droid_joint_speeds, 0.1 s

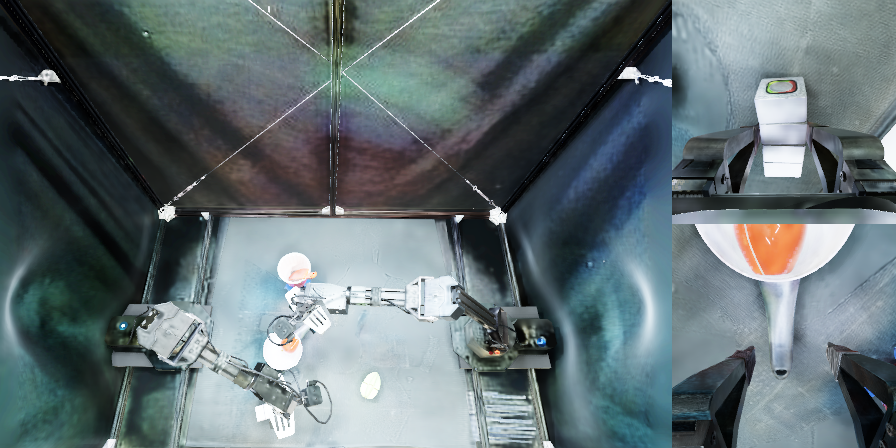R joints -7 38 -25 6 70 -51, 42 72 56, -9 10 -99, 73 69 1, 55. L joints -28 21 15 -9 62 -41, -204 161 24, -6 19 -98, -96 -29 0, 36. Camera -226 7 1235, 45 -1 -89, 0 -100 2

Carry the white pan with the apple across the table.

[0.00, 0.00, 0.01, 0.00, -0.01, 0.00, 0.16, 0.00, 0.00, 0.00, 0.00, 0.00, 0.00, 1.00]
